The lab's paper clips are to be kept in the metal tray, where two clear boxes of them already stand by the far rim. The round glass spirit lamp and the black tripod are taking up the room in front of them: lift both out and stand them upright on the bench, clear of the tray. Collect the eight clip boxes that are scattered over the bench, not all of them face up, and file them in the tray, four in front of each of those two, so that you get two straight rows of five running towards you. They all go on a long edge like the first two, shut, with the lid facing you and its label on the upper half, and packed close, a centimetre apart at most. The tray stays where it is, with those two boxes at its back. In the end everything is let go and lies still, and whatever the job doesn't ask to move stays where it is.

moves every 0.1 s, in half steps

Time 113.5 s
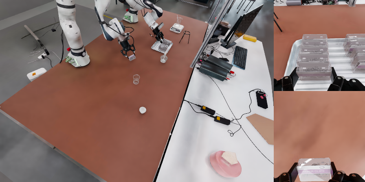C554 R505701500550582470587456523067e416553499 L598709590566564461450500414067e480608648

R608486591532562449490 L496492509501498503522
R608484591535562449490 L491484513502498501515
R610484590539562447490 L485466519500498500506
R612482588540564445490 L481452524
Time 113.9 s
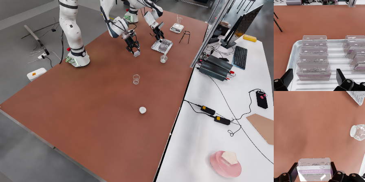C554 R520700519560574468573434483067e422559509 L598707590565565461450499414089e481603649

R613482590543564444490 L484424538506496495500
R613480590546562444490 L489400548512494489500
R615480591548562443490 L497380568528488483500e446384582
R616478589551562443490 L501368583542484478500e442374599
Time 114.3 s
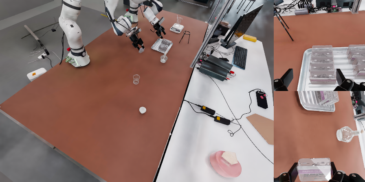C554 R533699535567566466544428447067e428566517 L600693596571563469453510412089e478593656

R618478590553562440490 L500370602550480483500
R619476591556562439490 L496380616553478493500
R619476591558562436490 L496394623550476508500
R620474590561562435490 L500404624546476522500
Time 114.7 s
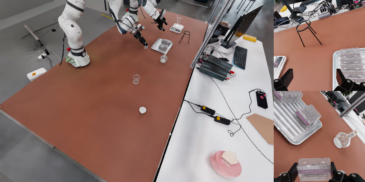C554 R544699549572559463510439422067e433574525 L602678610578562494465536413089e473577669

R625478590565562433490 L501418619536476539500e614342646
R629482588568562433490 L503428613530476552500e642356650
R628490575565556438490 L503444602515480566500
R624498563559550441490 L504456593503482577500
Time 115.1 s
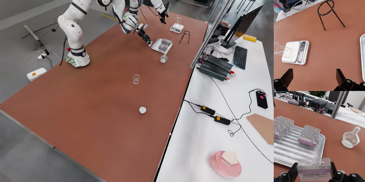C554 R560700566577550460468476408067e439589534 L605666633561577521467548419089e489556688

R608504537544538453490 L503474587485484586500
R594506518530530463490 L502486582472486590500
R572498501517520475490 L506492565462490581500
R559492492510514482490 L513486548458494566500
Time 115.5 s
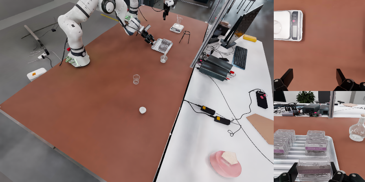C554 R569704571579544457454496411067e443602538 L603669651515598515455520413089e508548705

R544488489505508489490 L520478521463496540500
R533488487503506492490 L526470501469496520500
R527486485502504494490 L528460480481494504500
R526482484502504494490 L529450471490494493500
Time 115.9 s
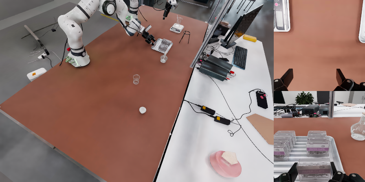C554 R571705571579543457453498412067e444605538 L602673657494600502452499412089e516548709

R523478484501504496490 L533444469495492487500
R523476484501504496490 L536440472497492483500
R520476485 L539440475497490483500
R516478487 L541440479497490483500
